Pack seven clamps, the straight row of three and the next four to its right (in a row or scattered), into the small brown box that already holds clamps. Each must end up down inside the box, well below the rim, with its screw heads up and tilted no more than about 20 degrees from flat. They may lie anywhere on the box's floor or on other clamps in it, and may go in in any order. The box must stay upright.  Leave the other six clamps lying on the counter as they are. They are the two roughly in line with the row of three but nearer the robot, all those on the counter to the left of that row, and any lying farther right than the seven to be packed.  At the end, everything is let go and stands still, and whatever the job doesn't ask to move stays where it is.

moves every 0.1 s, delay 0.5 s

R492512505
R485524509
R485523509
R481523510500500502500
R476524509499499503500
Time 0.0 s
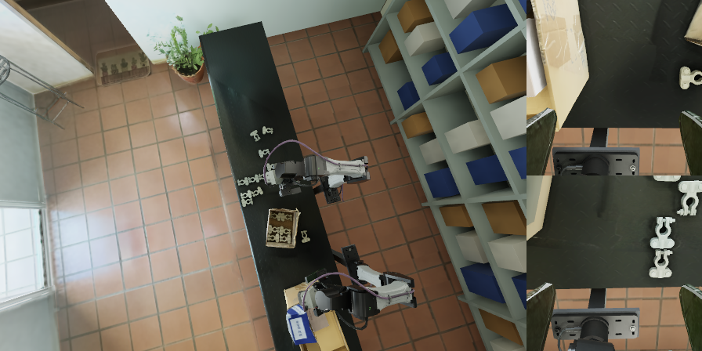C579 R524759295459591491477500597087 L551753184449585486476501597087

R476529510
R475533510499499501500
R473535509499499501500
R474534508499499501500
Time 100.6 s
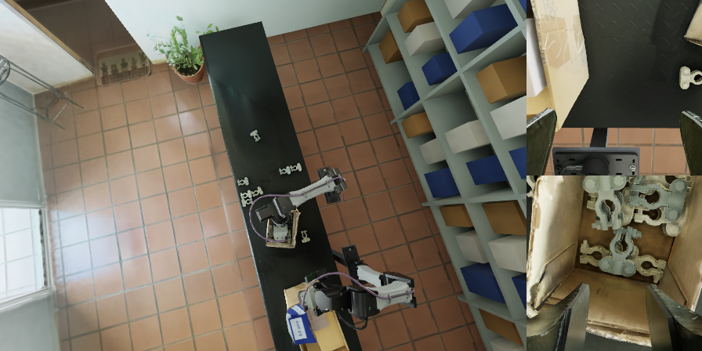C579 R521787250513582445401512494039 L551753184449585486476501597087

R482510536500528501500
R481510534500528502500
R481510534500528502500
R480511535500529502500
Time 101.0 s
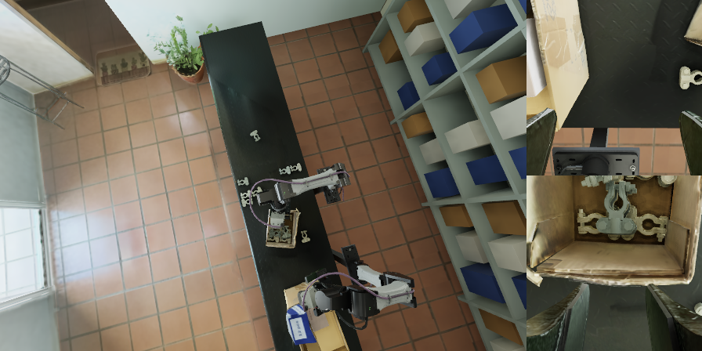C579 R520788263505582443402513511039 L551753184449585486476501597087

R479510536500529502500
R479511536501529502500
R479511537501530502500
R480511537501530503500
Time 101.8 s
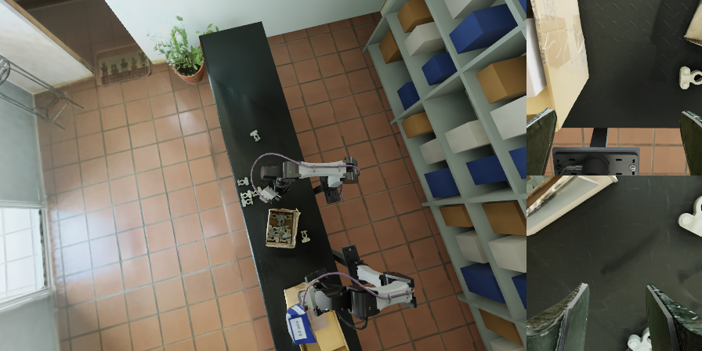C579 R514790285474583451422512561039 L551753184449585486476501597087

R479511541502530504500
R479511541502530504500
R479511542502531504500
R479511543503531504500
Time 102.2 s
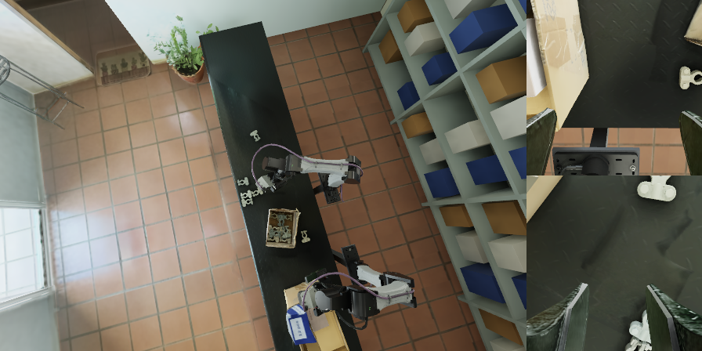C579 R511792296461584461442510581039 L551753184449585486476501597087

R479513543503531503500
R480515544503531502500
R480518545502532502500
R480522546502532501500
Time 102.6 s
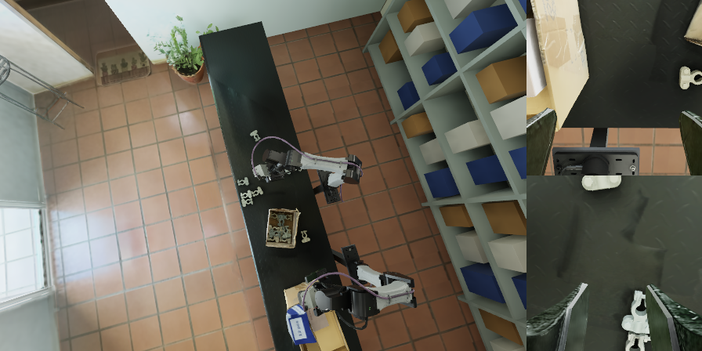C579 R508794307452584475467509594039 L551753184449585486476501597087

R479522546502532501500
R479522547503532501505
R479519547503532502505
R477515549504533503500
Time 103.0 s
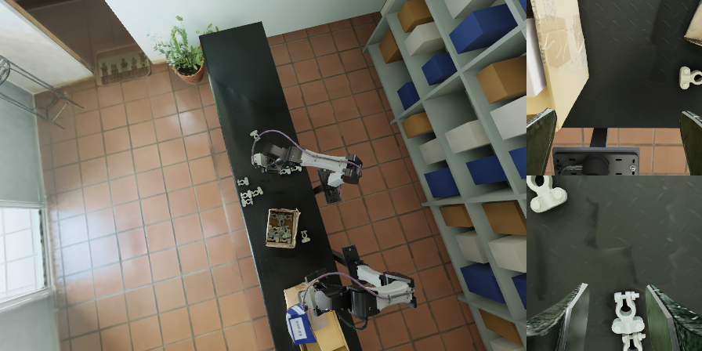C579 R504794320445583494498505600039 L551753184449585486476501597087

R475512550505533504500
R474512553505533505500
R476515554505533504500
R477518556505531503500
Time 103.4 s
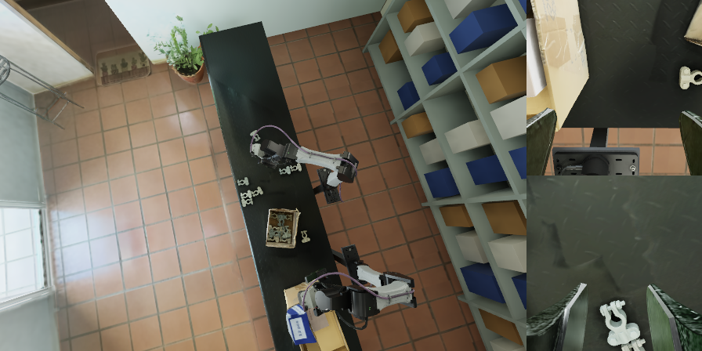C579 R502800329448585508523505597042 L551753184449585486476501597087

R477519557505530503500
R480517550504525503500
R482519549504521503506
R482521550504519503506
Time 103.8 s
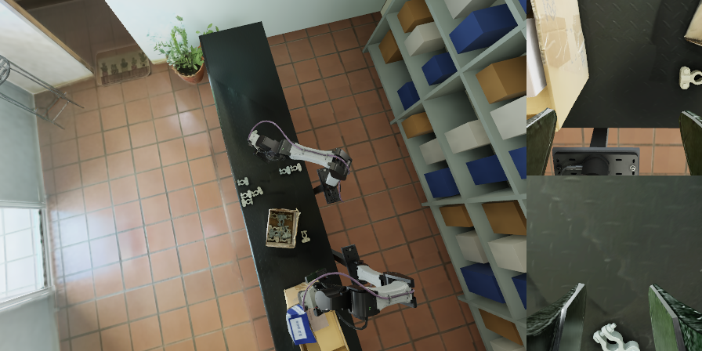C579 R498804341455586526553502585044 L551753184449585486476501597087

R482524550504517503500
R485522541504513502500
R487521535504510502500
R486518532504507503500
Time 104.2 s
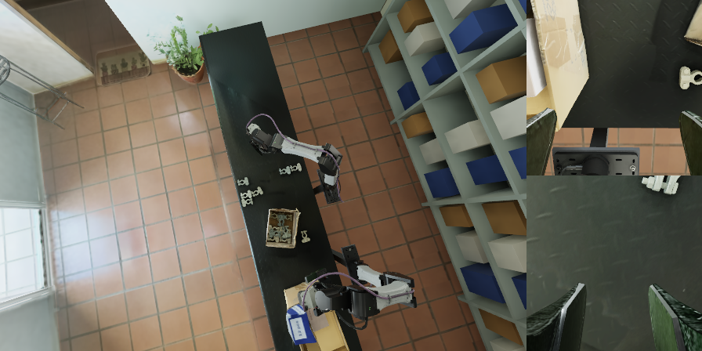C579 R494807353462585536569500572045 L551753184449585486476501597087

R486518532504506503500
R488519531504505503500
R489518527503505502500
R489517524503504502500
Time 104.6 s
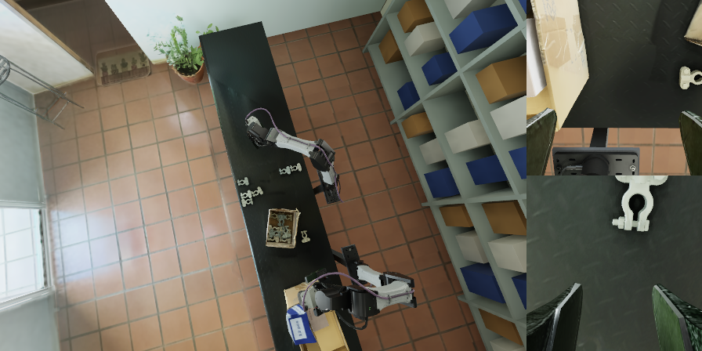C579 R492812363468585541578499562049 L551753184449585486476501597087

R489515523503503502500
R491517522503503502500
R491517522503503502500
R491518521503503501500
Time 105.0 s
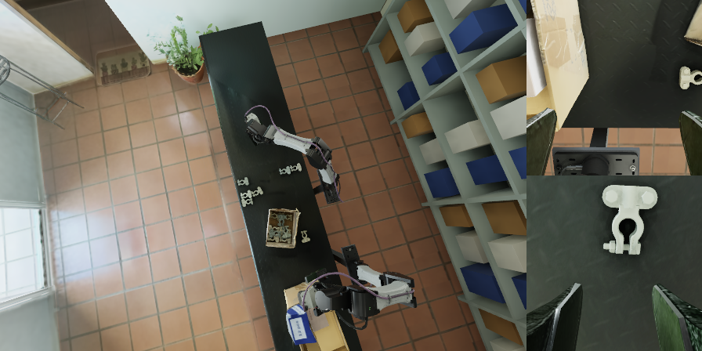C579 R490815369469585543580500560049 L551753184449585486476501597087

R490516519503502502500
R491514517503502502500
R493513515503502502500
R493513515503502502500
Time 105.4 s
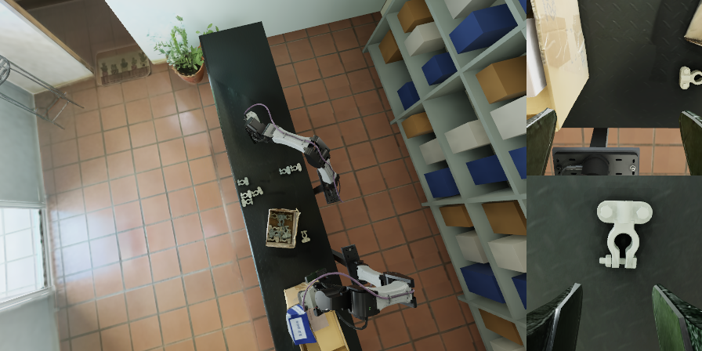C579 R489815371469585543581500559049 L551753184449585486476501597087

R493513515503502502500
R493513514503502501500
R494511513503502501500
R495506509503501501500
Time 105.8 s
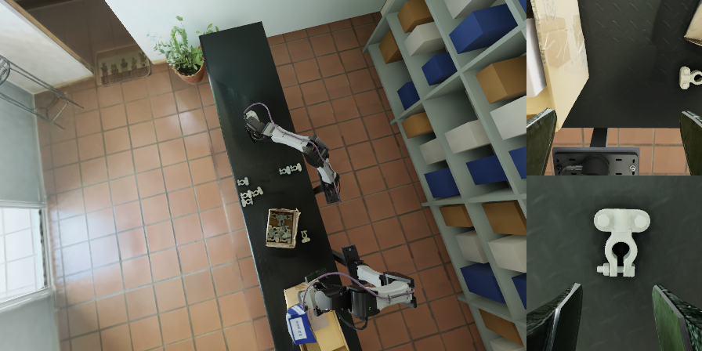C579 R489816372469585543581500558049 L551753184449585486476501597087

R496500506
R498497504
R500498502
hold
hold
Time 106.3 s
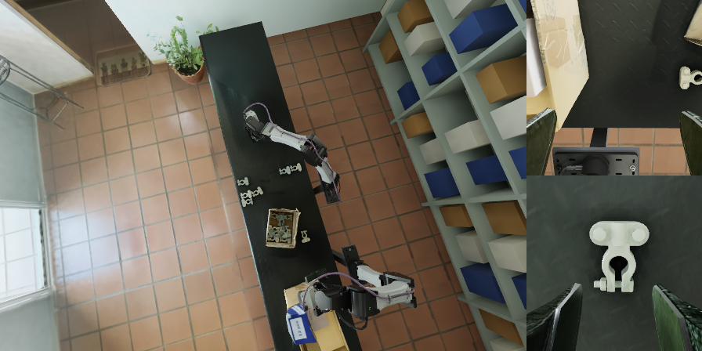C579 R487820375470584545582499557049 L551753184449585486476501597087

hold
hold
hold
hold
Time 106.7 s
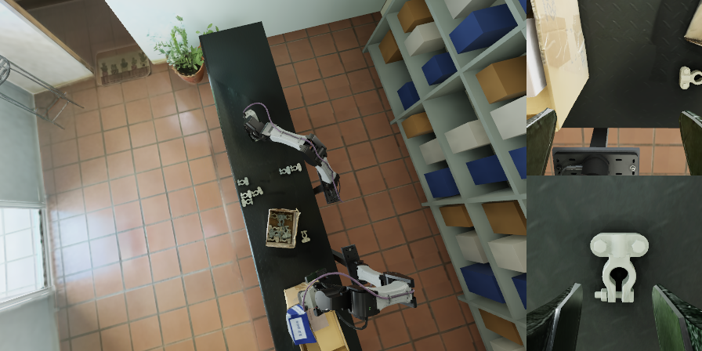C579 R486820376468583547582500557049 L551753184449585486476501597087

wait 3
R501510499
R501521499
R501529499
R503537498
R503534498
R503528498
R502519498
R502514498
R503514498
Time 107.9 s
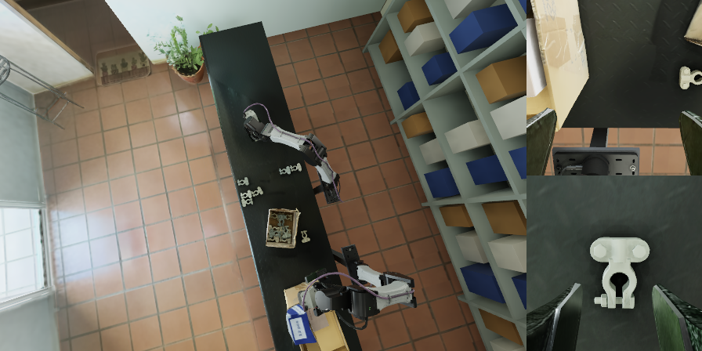C579 R486822377468582547582500557049 L551753184449585486476501597087

R504514497
R504513497498501498500
R503510498
R501504499
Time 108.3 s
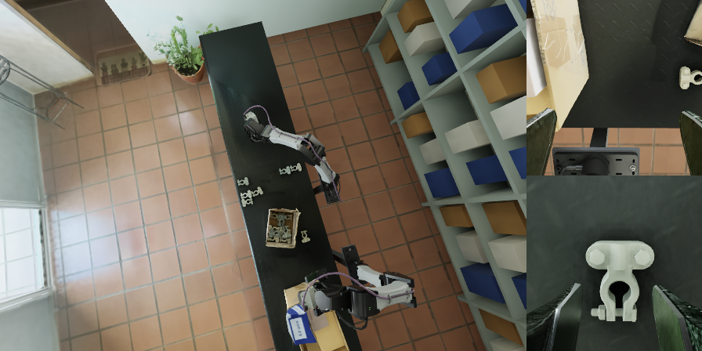C579 R486827377468582547582500557049 L551753184449585486476501597087

hold
R500499500500500500460
R500499500500500500460
R500499500500500500467
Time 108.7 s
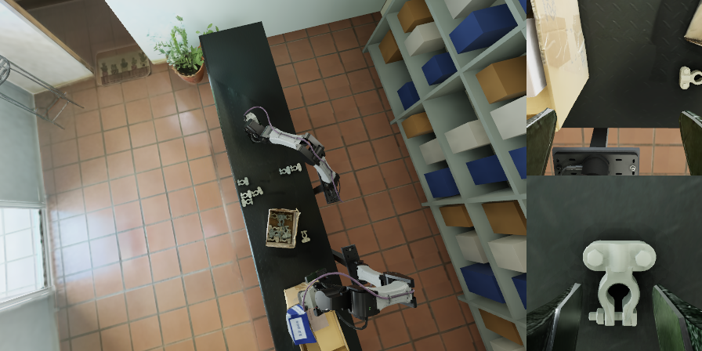C579 R487830376469583547582499557049 L551753184449585486476501597087

R500499499499500500472
R500499499499500500472
R500499499499500500472
R499487499
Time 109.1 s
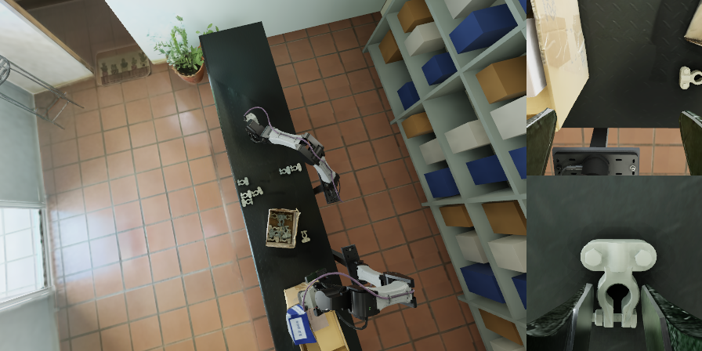C579 R487830376469583546582499557031 L551753184449585486476501597087

R499475499
R501459493
R501444488
R503435472501499502490
R504426457502498504490
R501435464503498505490
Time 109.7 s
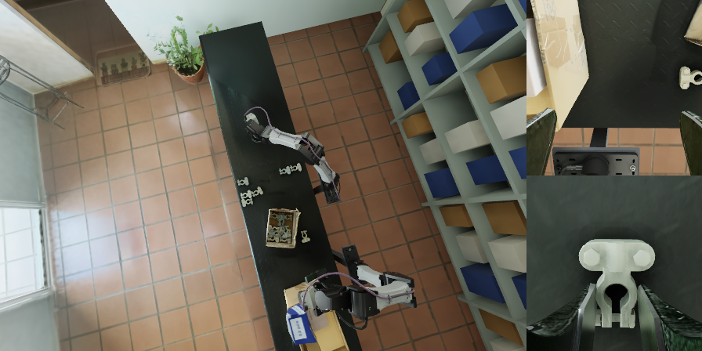C579 R487830376470583546582499557029 L551753184449585486476501597087

R507444456502496504490
R514456453500496501490
R521463450499495499490
R517459451500494501490
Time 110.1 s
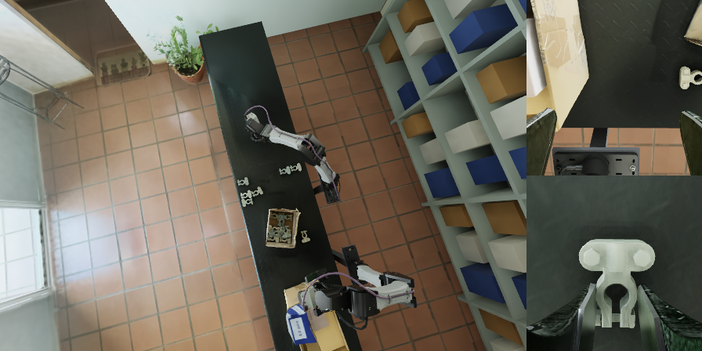C579 R489824373473585544583497556029 L551753184449585486476501597087

R514458455501493503490
R514461457500492503490
R515465457500492502490
R515467456499491502490
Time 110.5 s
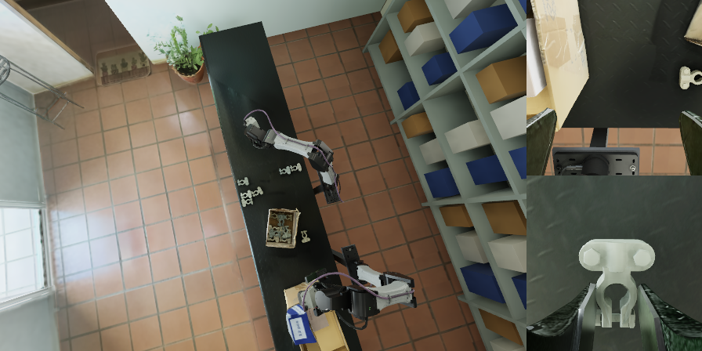C579 R489810360467584543579500561029 L551753184449585486476501597087

R515469453499490502490
R516469452498490502490
R516470452498490502490
R516472452498490502490
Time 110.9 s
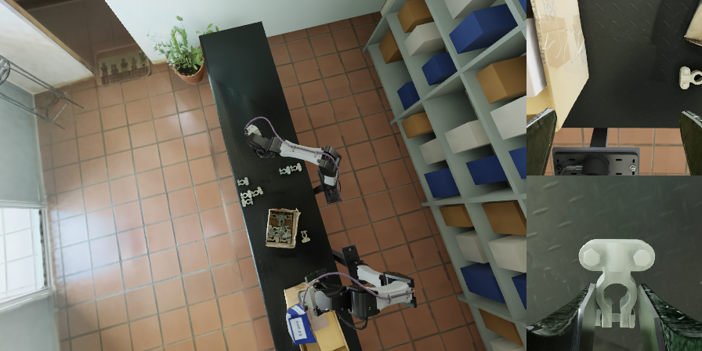C579 R492802347462583540574501567029 L551753184449585486476501597087

R517474451497489502490
R518476452497490502490
R518477452497490502490
R519478450496490502490
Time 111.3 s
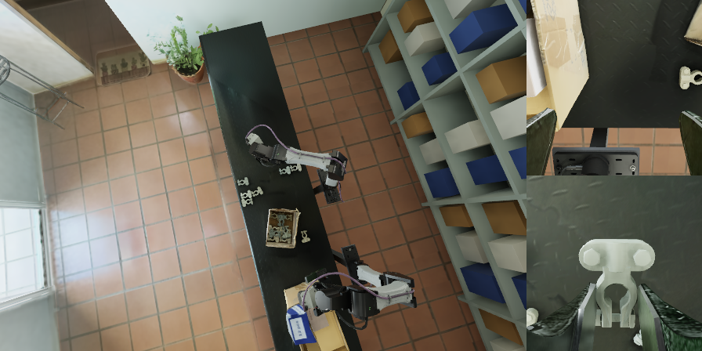C579 R494796334458583536566501575029 L551753184449585486476501597087

R519479452496490502490
R519480452496490502490
R520481452496490502490
R520482452497490502490
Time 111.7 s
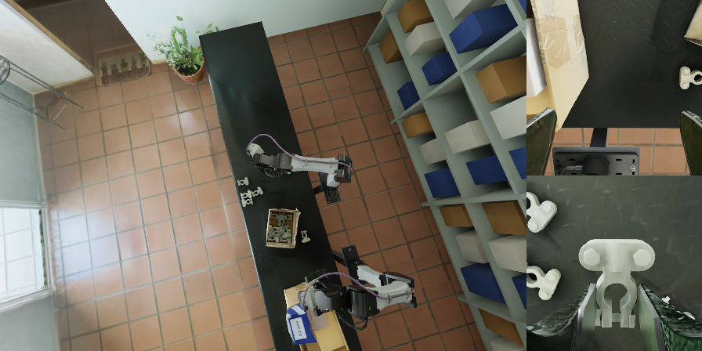C579 R496791320453583530558503582029 L551753184449585486476501597087

R520484453497490502490
R520485454497491502490
R520486457497491502490
R520487457497492502490
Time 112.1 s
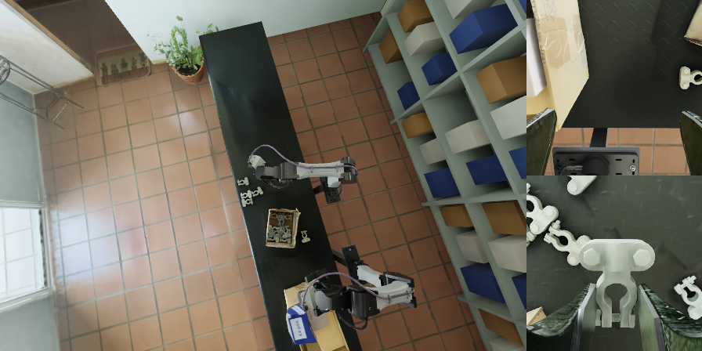C579 R498788306449583523548505588029 L551753184449585486476501597087

R520488458498492502490
R520488460498492502490
R519489461498492502490
R518490462498493502490
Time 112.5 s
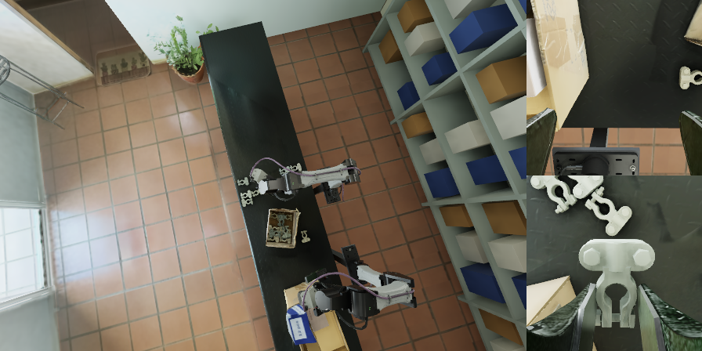C579 R501786288446583514535508593029 L551753184449585486476501597087

R517490462498493502490
R516492461499494502490
R514494460499495502490
R511496461499496502490
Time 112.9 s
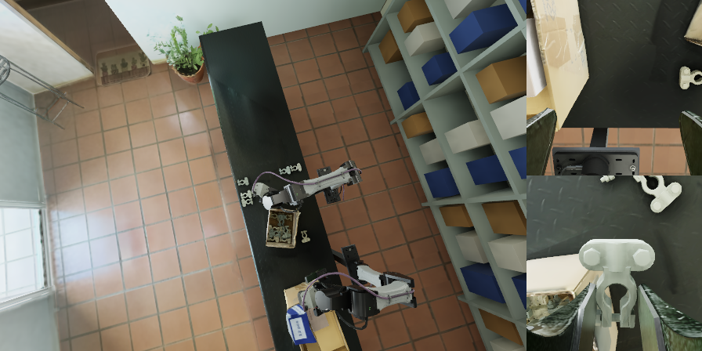C579 R505786273445583505524510596029 L551753184449585486476501597087

R509497460499497502490
R506495459498498503490
R504492460498499504490
R501489471498500505490
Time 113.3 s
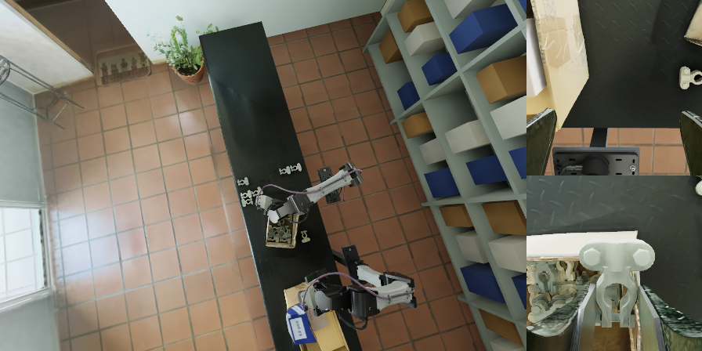C579 R509786261445583499516512598029 L551753184449585486476501597087

R500488477498502505490
R499488480498502505490
R499488479498502505490
R500489480498501505490
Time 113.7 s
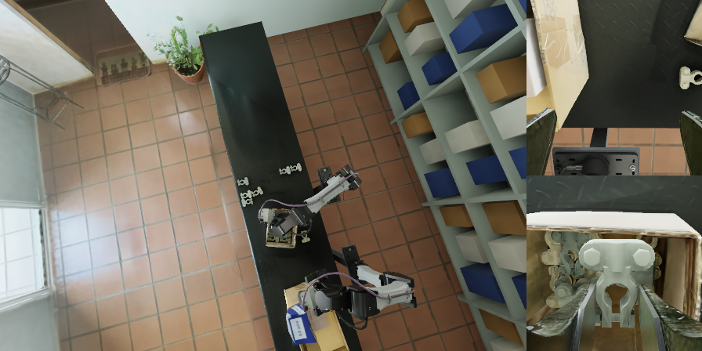C579 R513790248447585496509510599029 L551753184449585486476501597087

R500489483498501505490
R498487486498502505490
R497486486497502505490
R497486486497501505490
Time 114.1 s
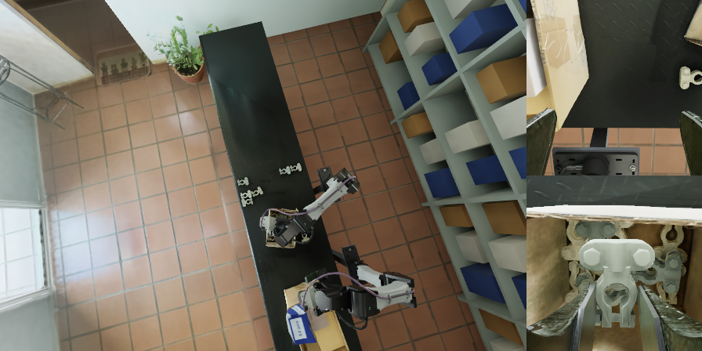C579 R515792241447585496509511599029 L551753184449585486476501597087

R498487487497501504490
R497487487498501504490
R496486489498501505490
R497485492498501505490
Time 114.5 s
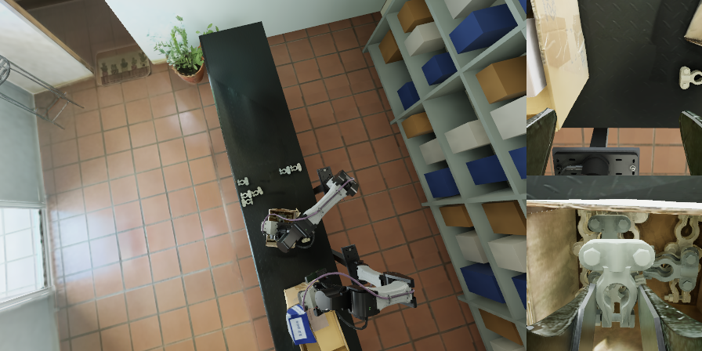C579 R516793237447585496508510599029 L551753184449585486476501597087

R498485495498501504490
R497485495498501504490
R497485495498500504490
R497485495498500504490
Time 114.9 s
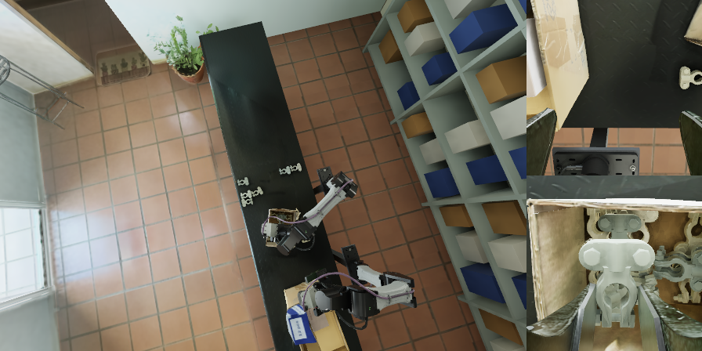C579 R516794234447584496509511599029 L551753184449585486476501597087

R498488497499500504490
R500492499
R501495500
R500495501
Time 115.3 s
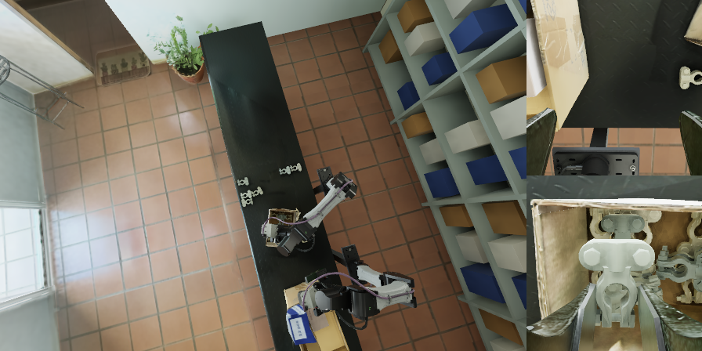C579 R516793233446584495509511599029 L551753184449585486476501597087

R500496501
R500496501
R501496501
R501496501
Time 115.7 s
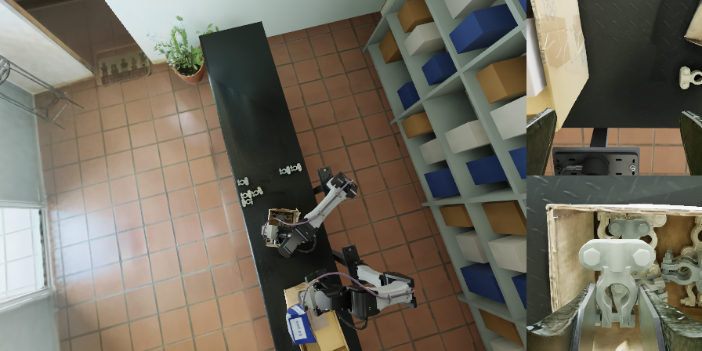C579 R515791232444583495509512599029 L551753184449585486476501597087

R501496501
R501496501
R501497501
R500497500
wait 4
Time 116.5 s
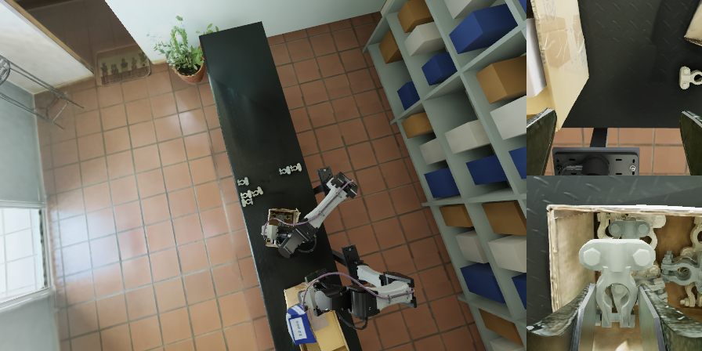C579 R515791232443582495509512599029 L551753184449585486476501597087

R495503498500501499490
R490506496
R491508497
R495514498
R496532499502501497490
R496547499502501497490
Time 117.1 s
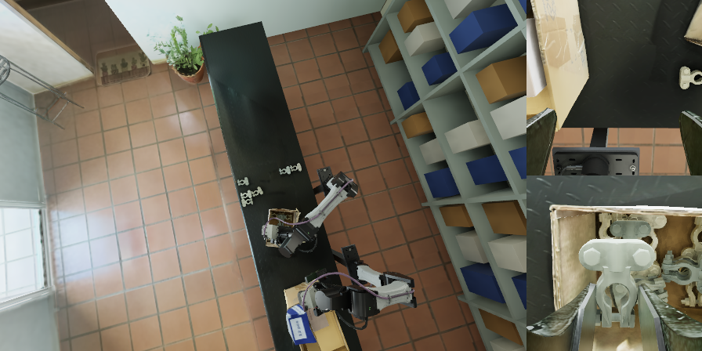C579 R515790232443582494509513599029 L551753184449585486476501597087

R497548499503501497490
R496553499502501497490
R493553496
R494552497
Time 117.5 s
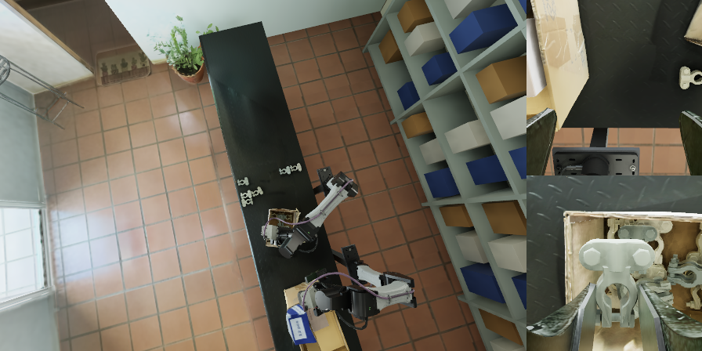C579 R514787231441580493508515598029 L551753184449585486476501597087

R495552497
R494549496
R494544497
R495540498
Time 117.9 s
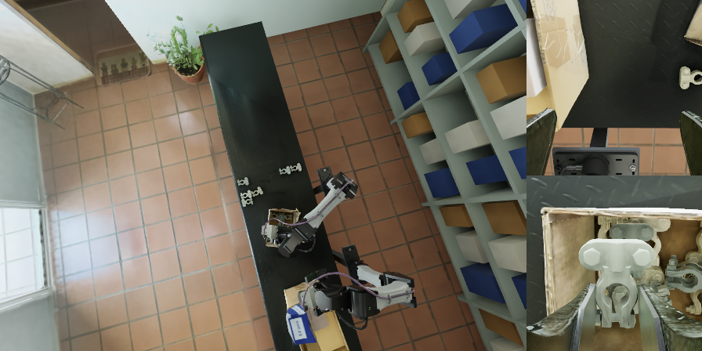C579 R514797232442582494509513599029 L551753184449585486476501597087

R496531499
R497526500
R498524501
R499524502502500498490
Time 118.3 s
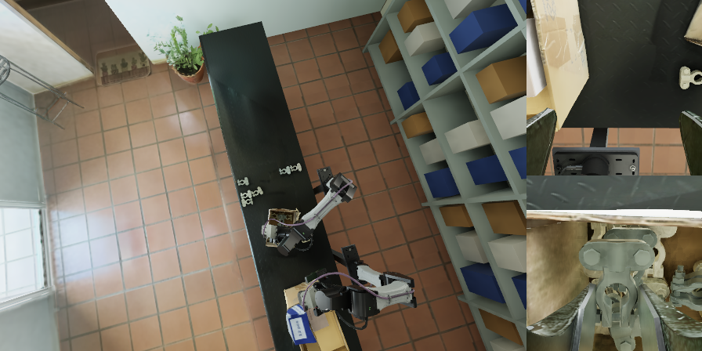C579 R514806231443582494509513599029 L551753184449585486476501597087

R500525503502500497490
R501525504502500497490
R501522504503500497490
R500513502
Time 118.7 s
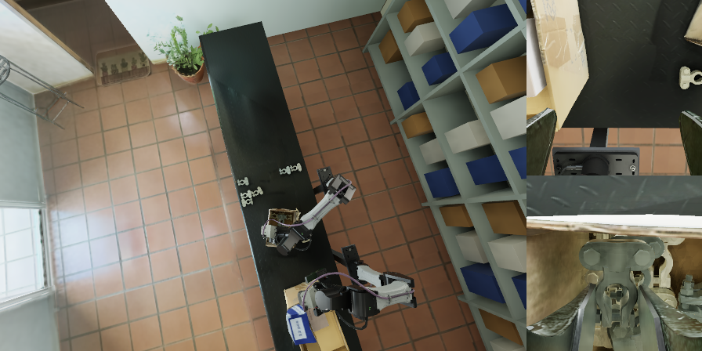C579 R513809230442581493509515599029 L551753184449585486476501597087

R498503499500500500514
R499500499499500500512
R500500500500500499511
R502501501
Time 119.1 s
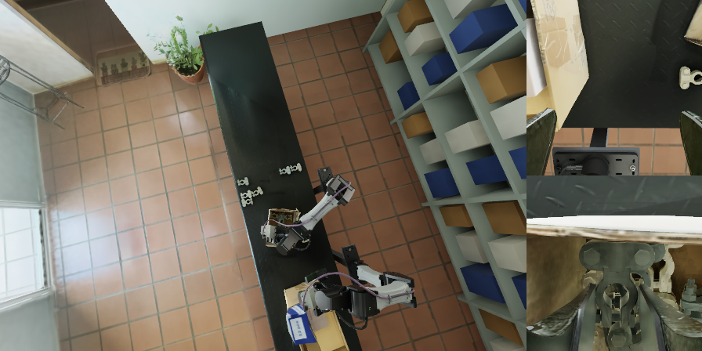C579 R514814231443582495509512599029 L551753184449585486476501597087

R503501501
R503501501
R503486501
R503471501
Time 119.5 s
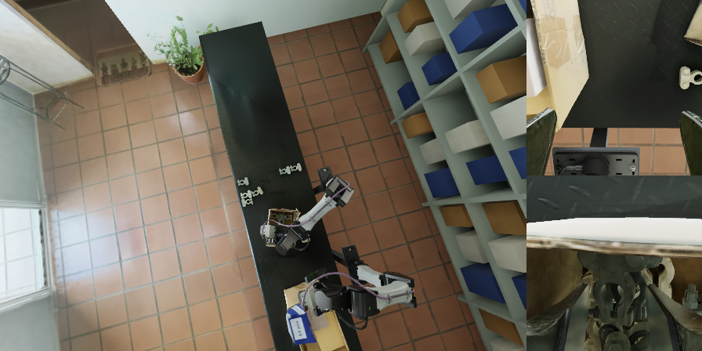C579 R513815231442581495510513599039 L551753184449585486476501597087

R502450501
R502435501
R505432504
R509434508
R512454511
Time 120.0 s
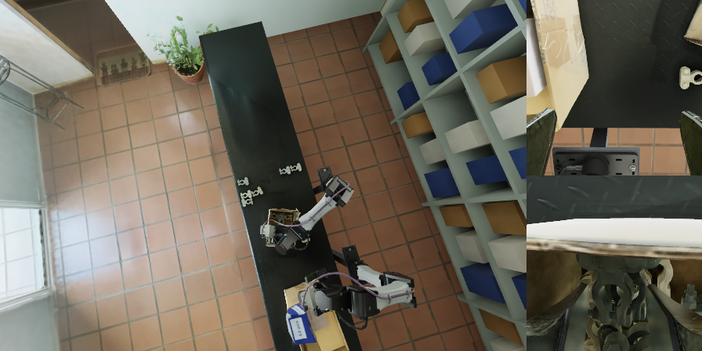C579 R513814231443582495510513599039 L551753184449585486476501597087

R513472512502500497500
R513487512502499497500
R510488510
R507486506
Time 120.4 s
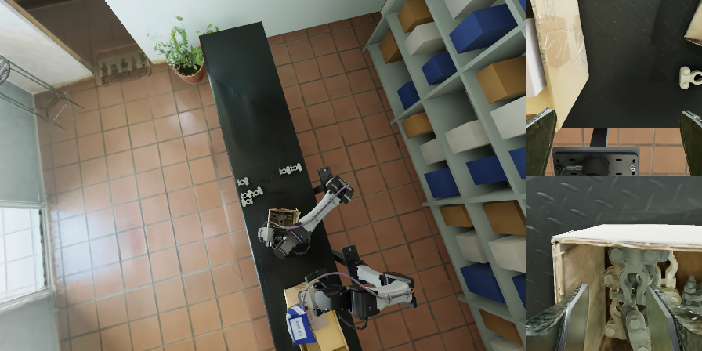C579 R510798228442581494510514599039 L551753184449585486476501597087

R507486505
R506487504
R504489502
R501493500
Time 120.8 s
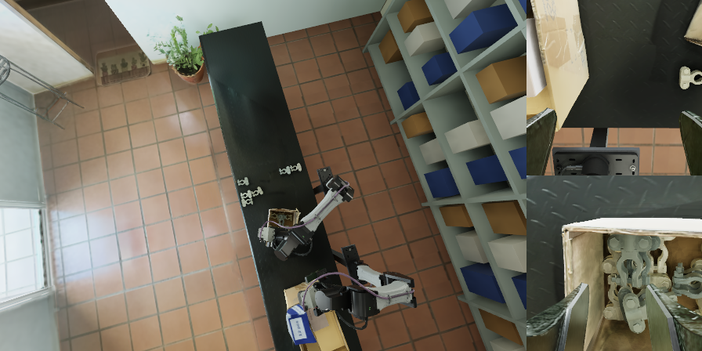C579 R511792229443582496510512599039 L551753184449585486476501597087

hold
hold
R499501499
R499501499
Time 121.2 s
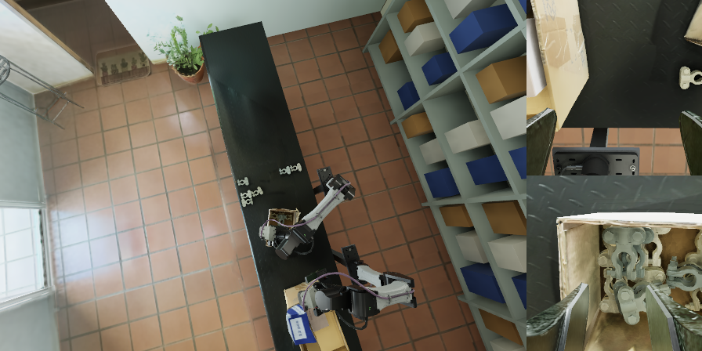C579 R513790231444582495510512599039 L551753184449585486476501597087

R499501499
R499501499
R499501499
hold
